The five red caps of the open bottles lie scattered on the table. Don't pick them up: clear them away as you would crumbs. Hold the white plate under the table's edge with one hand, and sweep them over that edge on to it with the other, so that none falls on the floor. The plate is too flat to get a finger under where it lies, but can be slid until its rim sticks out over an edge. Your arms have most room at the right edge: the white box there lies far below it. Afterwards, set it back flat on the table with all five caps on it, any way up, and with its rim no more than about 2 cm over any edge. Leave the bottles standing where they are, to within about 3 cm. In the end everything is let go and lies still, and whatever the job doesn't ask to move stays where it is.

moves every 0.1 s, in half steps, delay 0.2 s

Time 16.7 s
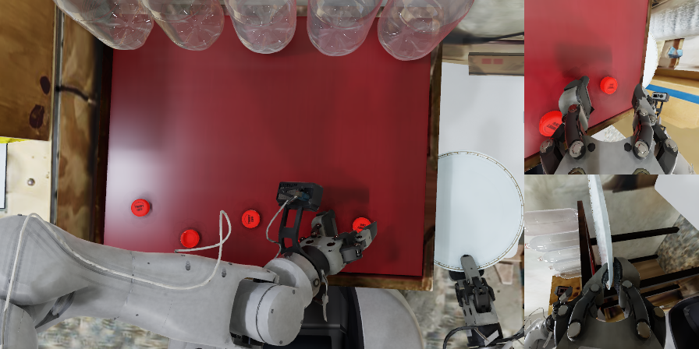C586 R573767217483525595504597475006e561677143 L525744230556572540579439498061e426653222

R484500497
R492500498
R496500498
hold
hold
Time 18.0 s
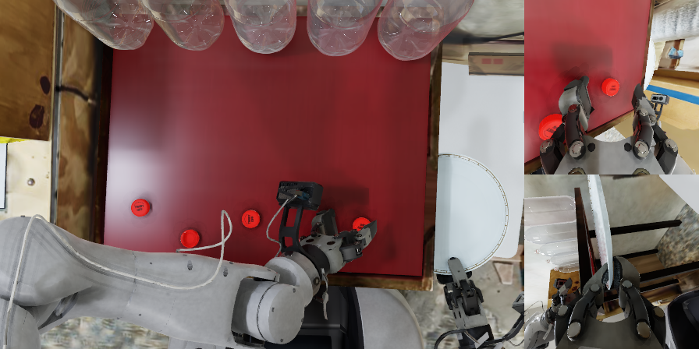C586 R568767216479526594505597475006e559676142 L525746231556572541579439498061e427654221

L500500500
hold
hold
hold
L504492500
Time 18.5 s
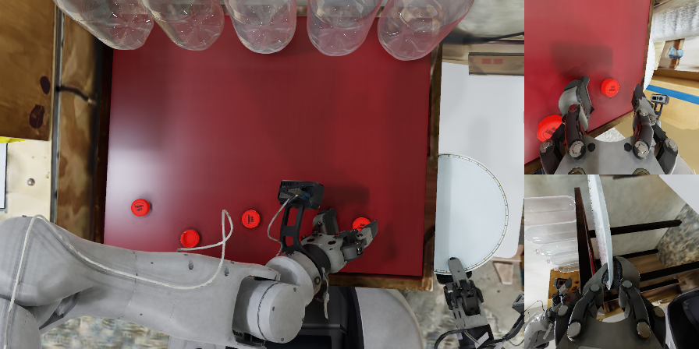C586 R568767216479526594505597475006e559676142 L525746231556572541579439498061e427654221

L508486498
L520486501
L530492504
L542496508
L548500509
L556500509
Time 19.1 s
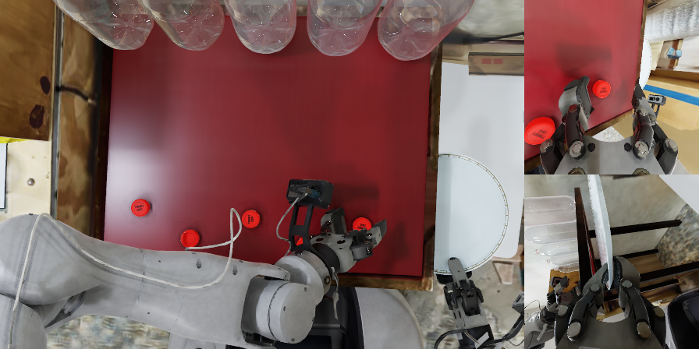C586 R568767216479526594505597475006e559676142 L530744231556572541580439498061e430654222

L560500509
L564498509
L562498509
L560498509
L558500509
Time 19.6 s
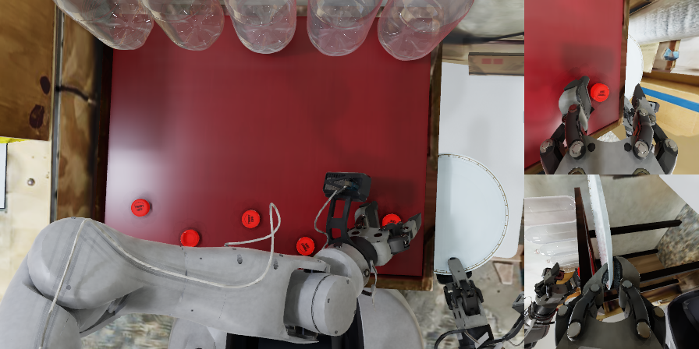C586 R568767216479526594505597475006e559676142 L544744234556572540580439498061e441656221

L550500509
L542500508
L536500506
L534500506
L530500504
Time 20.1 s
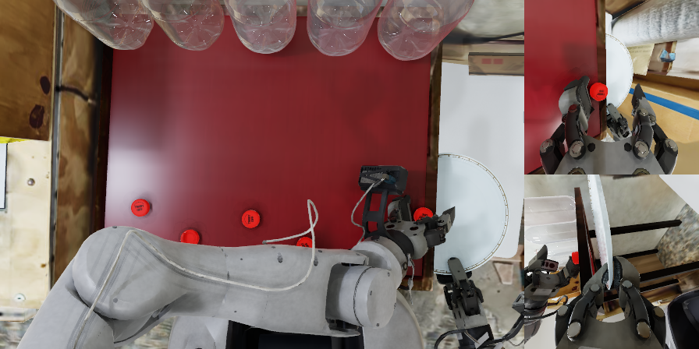C586 R568767216479526594505597475006e559676142 L556744236556572540579439498061e452656219

L526500503
L504490498
L482480493500502500500
L450470489502504500500e437496521
L431464486502506502500e419492526
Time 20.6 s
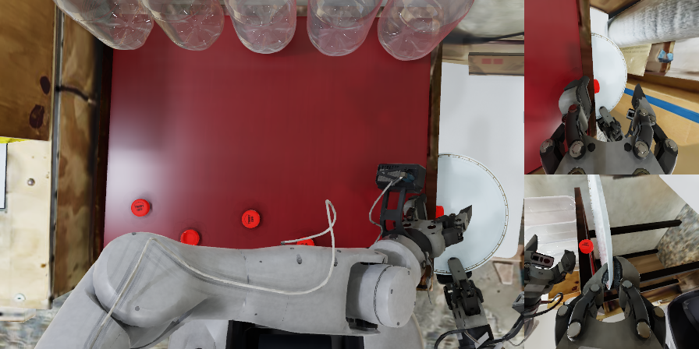C586 R568767216479526594505597475006e559676142 L561743236556572540579439497061e455656218

L403480479500506502500
L383492474500508502500
L365508469500510506500
L366506467502510506500
L369506469502510504500
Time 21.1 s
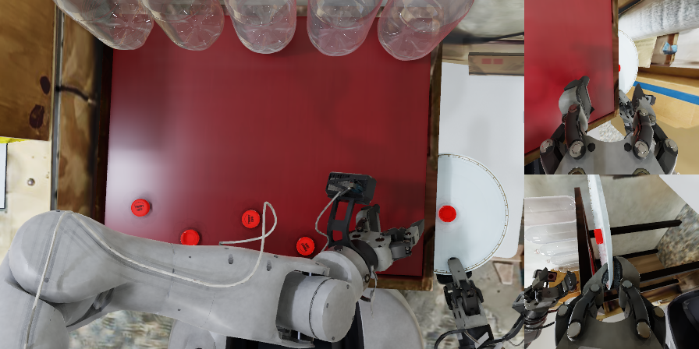C586 R568767216479526594505597475006e559676142 L539738231557573537580441492061e434653223

L374508467500510504500
L391506474500508504500
L409506477500506504500
L443514485
L466526490
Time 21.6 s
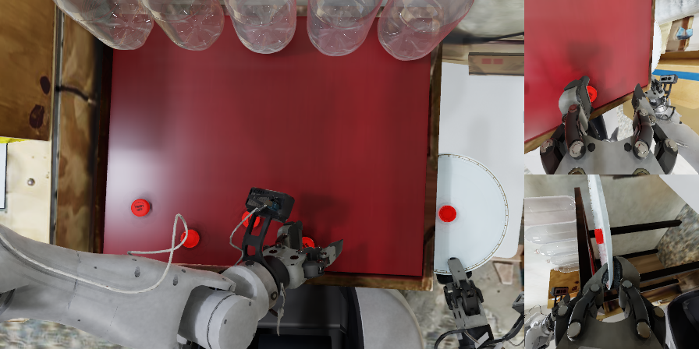C586 R568767216479526594505597475006e559676142 L509739224558575533581444485061e413645223

L494526496
L504526496
L518512495
L522504497
L516500499
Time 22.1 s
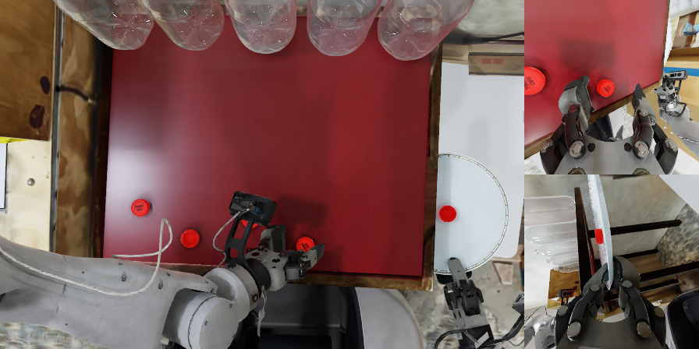C586 R568767216479526594505597475006e559676142 L504745223557575533582444484061e411645222

L506500500
hold
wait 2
R508500500 L514498501
R516500499 L530498500498500498500
R522502499 L552496501498500492500
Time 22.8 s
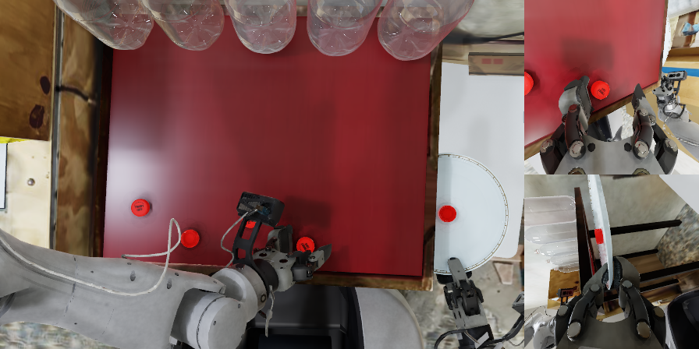C586 R568767216478525594505597475006e559676142 L507745222557575533582444485061e413646222

R522502501 L562498501499500490500
R514500501 L566496499499502490500
R508500502 L566496499499502490500
L566496501497500490500
L568498500497500490500
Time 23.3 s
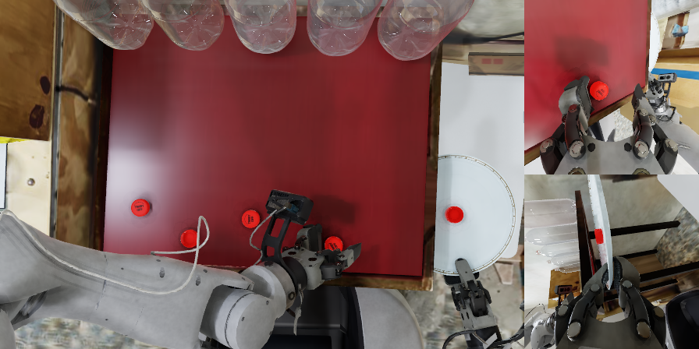C586 R571767216478526594505597475006e561677142 L520744223562572532578439485061e421650222

L568498500496500492500
L566500499496500496500
L568498500
L568498500496502498500
L568498500498502500500
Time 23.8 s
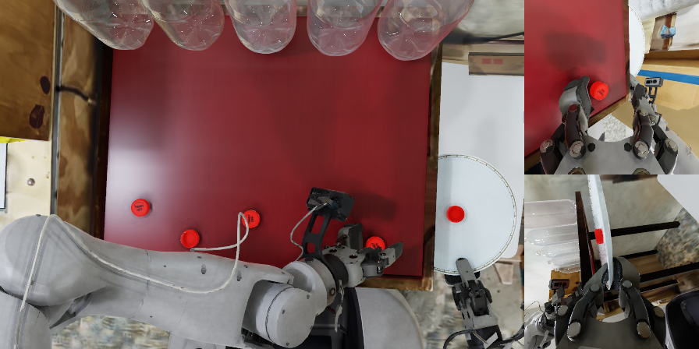C586 R571767216479526594505597475006e561677143 L537744223566569530574434487061e432654222

L566500505504500504500
L560498499506500504500
L552498499
L542500500
L540500502
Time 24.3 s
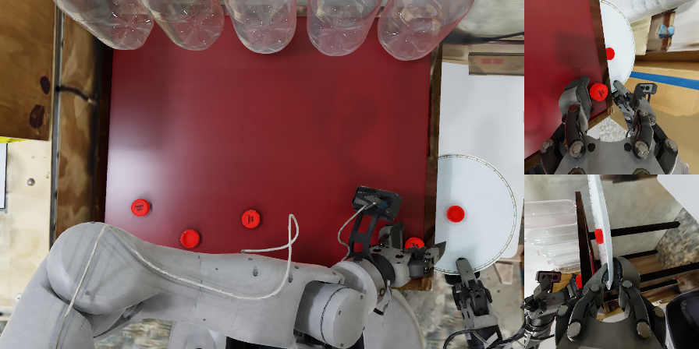C586 R571767216479526594505597475006e561677143 L553744223565570530575436485061e445657220

Re492502508 L534500500
Re492502508 L530498500
L504490500500498502500
L480480503
L446470507502498502500
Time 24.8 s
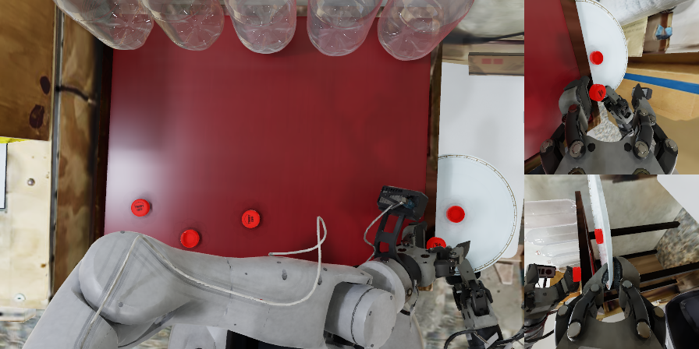C586 R572767216478526594506597475006e560677144 L561743224565570531576436485061e451657218

L421464514502496504500
L389480516500494504500
L369494517500494504500
L353508518502492508500
L355504516502492508500
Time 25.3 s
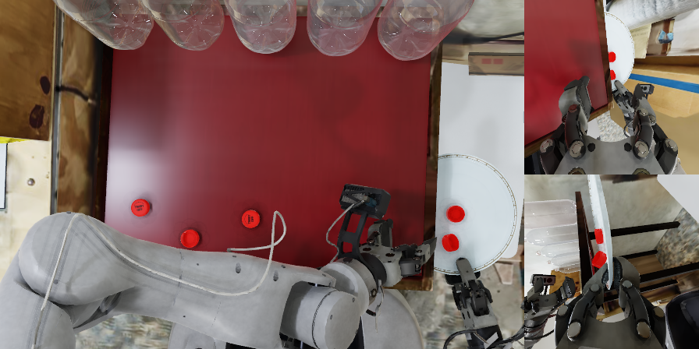C586 R572767216479526594505597475006e560677144 L543738226562571533578438488061e436653223

L355504514502494508500
L353506518502494508500
L357506517500492506500
L359506515500492506500
L377504512500494508500
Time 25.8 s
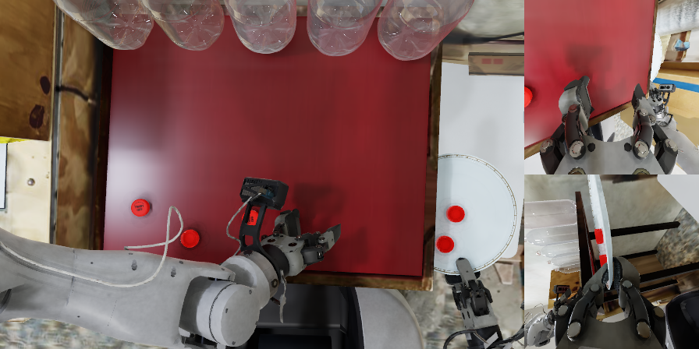C586 R572767216479526594505597475006e560677144 L507739230555575538582443492061e410644222

L395504513500496508500
L433510509
L456522506502498502500
L486526501
L500528498
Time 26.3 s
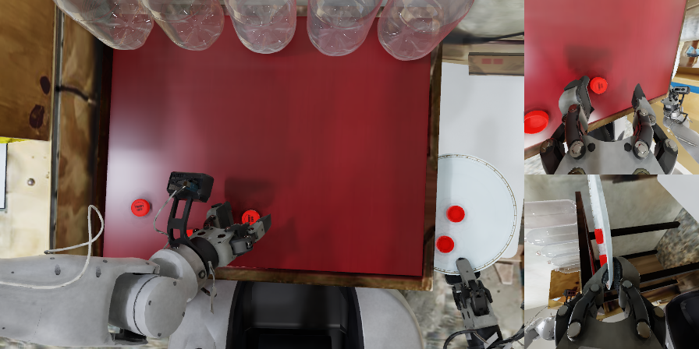C586 R572767216479526594505597475006e560677144 L482741234550577540585447496061e396635218

L518514499
L524504503
L516498503
L506500500
hold
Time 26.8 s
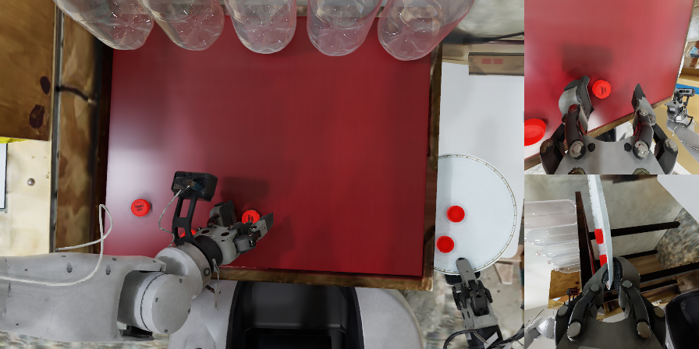C586 R572767216479526594505597475006e560677144 L484745234550577540585448496061e398638218

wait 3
L514500503
L528498505
L550498509
L560498509
L568496510
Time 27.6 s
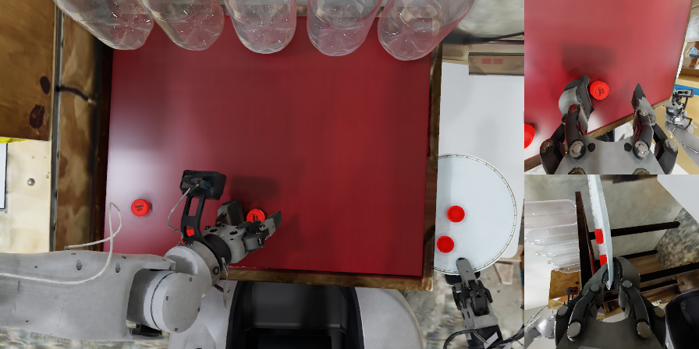C586 R572767216479526594505597475006e560677144 L488745235549577540585448496061e401640219

L568498510500500496500
L565498511500500494500
L563498511498500494500
L566498509
L566498509
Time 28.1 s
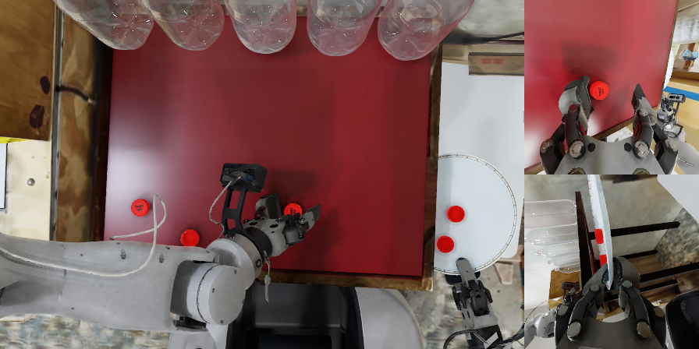C586 R572767216479526594505597475006e560677144 L504745237551576540584446496061e411645222

L566498509500502494500
L566498509501502490500
L564500509
L566498509
L566498509
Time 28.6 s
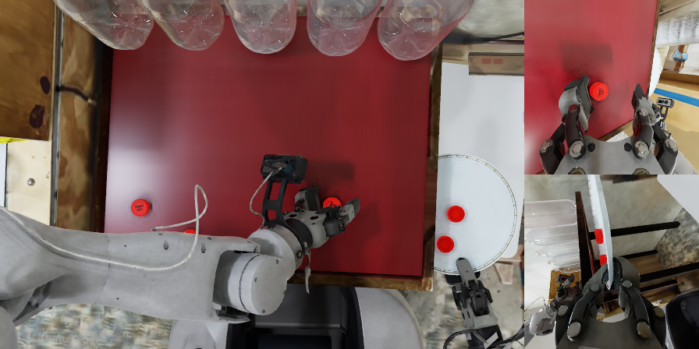C586 R572767216479526594505597475006e560677144 L520744240555574540581442496061e422649224

L566498509
L566500509
L566498509
L566498509500500498500
L566498509500500494500
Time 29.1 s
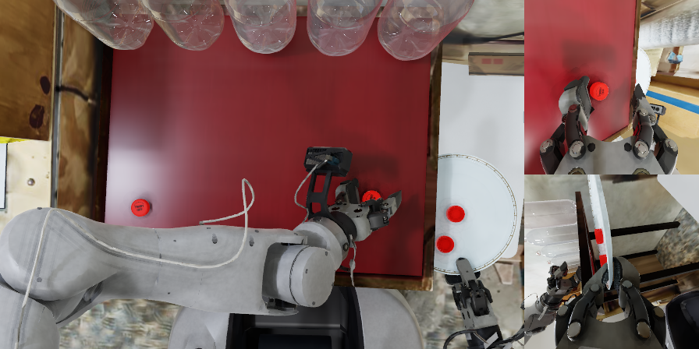C586 R572767216479526594505597475006e560677144 L536744243555573540581442496061e435653224

L564500509
L562500509
L556498507
L548498507
L540500506
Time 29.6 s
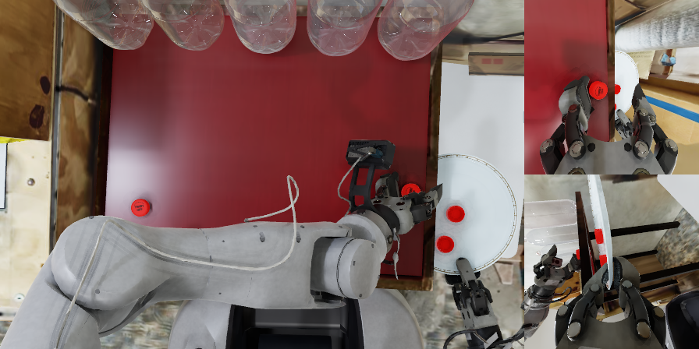C586 R572767216479526594505597475006e560677144 L552744245557572540579439496061e448654221

L538500506
L530500504
L526500503
L504490500
L482480495
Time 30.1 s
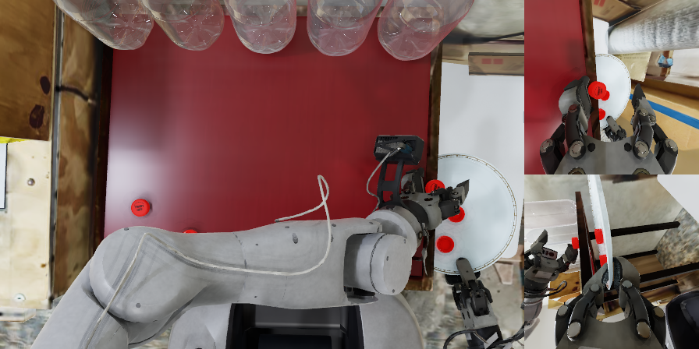C586 R572767216479526594505597475006e560677144 L561744247557572540580440496061e456654219

L446472491500500502500
L423466488
L391478482500498506500e391492520
L371494477500498508500e383492508
L361504471498498506500
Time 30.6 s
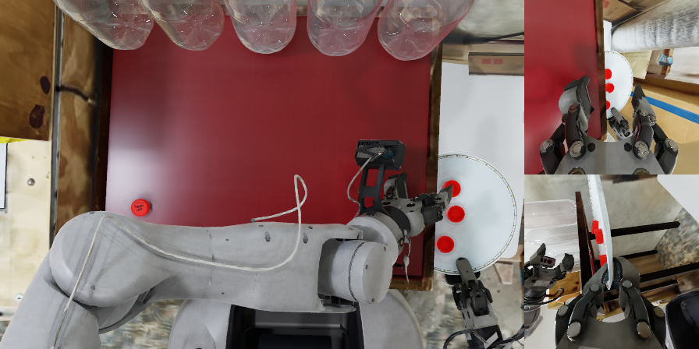C586 R572767216479526594505597475006e560677144 L550738244555573540581441496061e445653223

L357506470500500508500
L355506470500500508500
L357504470500498508500
L357506470500498508500
L357504470500498508500
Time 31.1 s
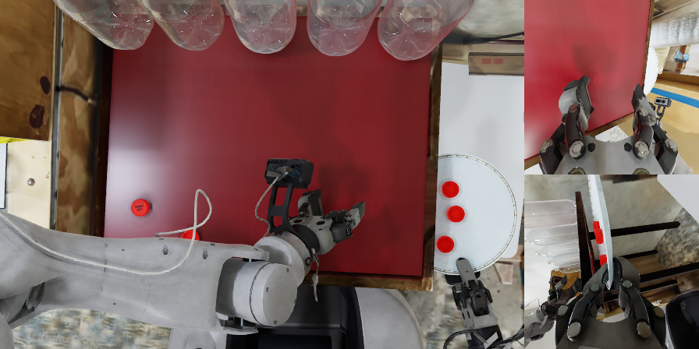C586 R572767216479526594505597475006e560677144 L516739238550576541584446497061e417648223

L355506472499498510500
L357504470499498510500
L361504471500498508500
L363506471500498508500
L379506476500498508500
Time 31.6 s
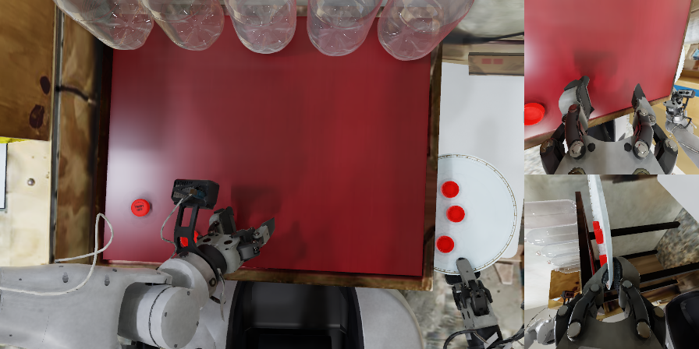C586 R572767216479526594505597475006e560677144 L481740231544579542588452498061e395637215

L397504479498498506500
L435512485
L458522492500500504500
L488526495
L504524498
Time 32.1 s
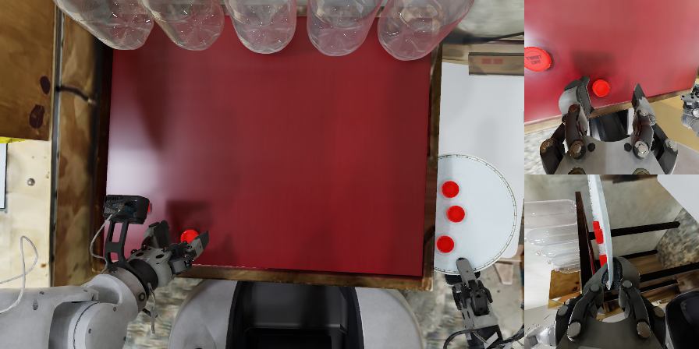C586 R572767216479526594505597475006e560677144 L457742226540581542590456500061e383628207

L520514501
L524504503
L516500501
L506498500
hold
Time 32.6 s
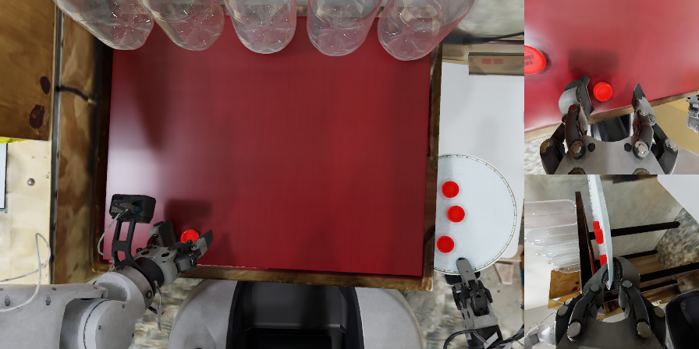C586 R572767216479526594505597475006e560677144 L458746227539582542590457499061e385631209

hold
R504500504 L512498499500498498500
R509500511 L524498499
R517500519 L554498505500500492500
R521500523 L575496512499502488500
R523500525 L587496517501502490500
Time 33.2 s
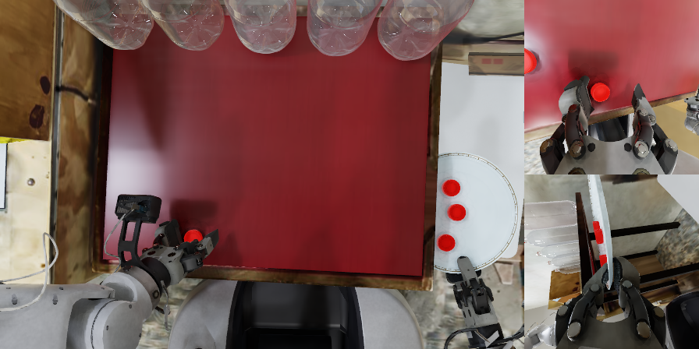C586 R572767217479526594505597475006e560677144 L462746227540581543590456500061e387633210

R523500527 L591498519500500494500
R523498527 L595498517500500492500
R523498525 L595496519501502490500
R517500519 L591498519500502492500
R513500515 L593498519
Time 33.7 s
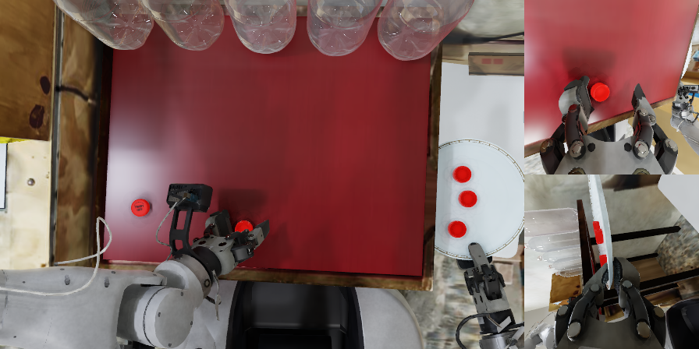C586 R577767223479525594505597475006e563679148 L484745231546578542586449500061e398641216

R508500508 L593498517500500494500
R506500502 L595496517500500492500
R502500500 L591498519500500492500
L593496519500502492500
L591498519
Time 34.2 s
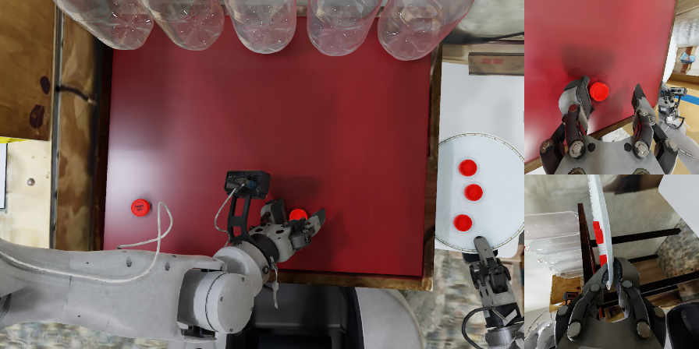C586 R579767225479525594505597475006e565679150 L507745236550575542583445500061e412648220

L593498519
L593498517
L593498517
L593498519500500496500
L593498519500500494500
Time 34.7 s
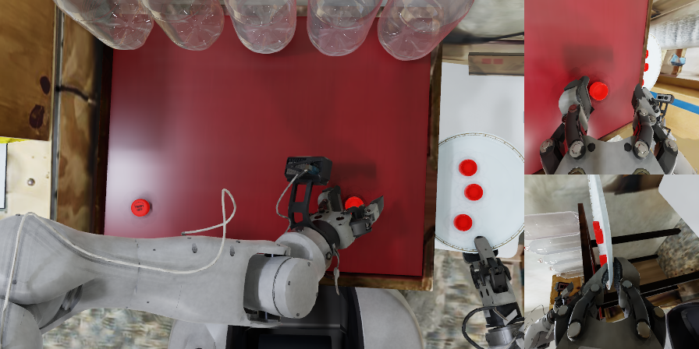C586 R579767225479525594505597475006e565679150 L530744241552574542582443499061e429654222

L587500517498500494500
L583498516498500494500
L565498513
L550498511
L540500508500500496500
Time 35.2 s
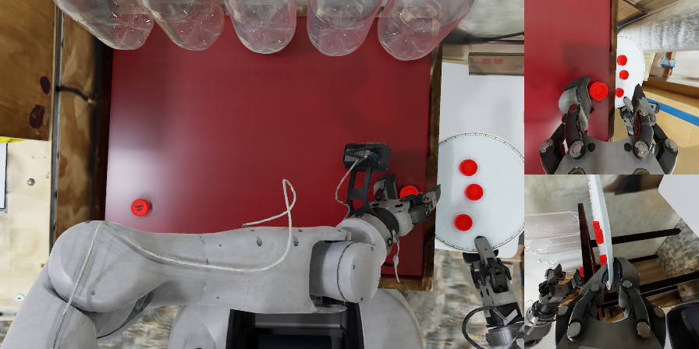C586 R579767225479525594505597475006e565679150 L551744245556572542579439499061e447656220

L538500508
L532502506500500496500
L530498506
L502488502
L478476499500502502500
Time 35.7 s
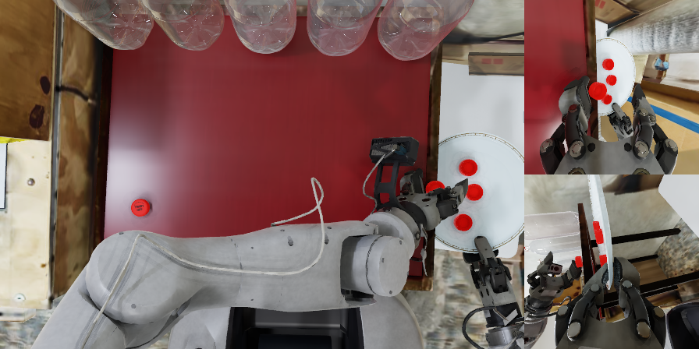C586 R579767225479525594505597475006e565679150 L561744247558570542578437499061e455656218

L438472499502502506500
L414468499502504508500
L382484494501506514500
L362498495503506516500
L350508490503506516500
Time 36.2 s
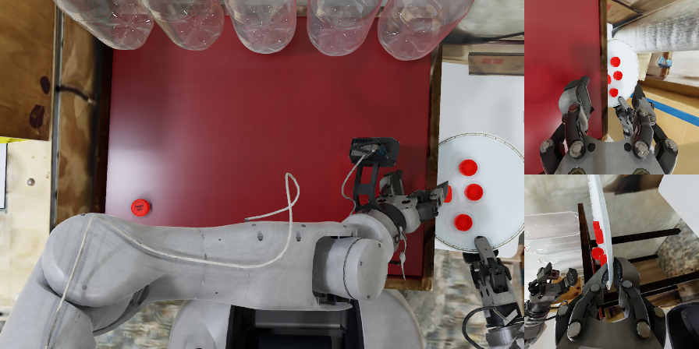C586 R579767225479525594505597475006e565679150 L548738246555573541581441497061e443653223

L348508490501506518500
L348508490501506518500
L350506492503506518500
L348508490501506518500
L350508488501506518500
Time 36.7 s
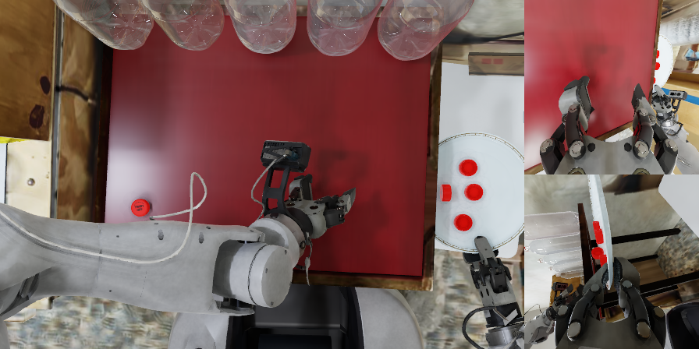C586 R579767225479525594505597475006e565679150 L512740244546580540588454492061e417643226

L348508490501504518500
L348506488501504518500
L348506490501504518500
L348508490501506518500
L352508490501506516500
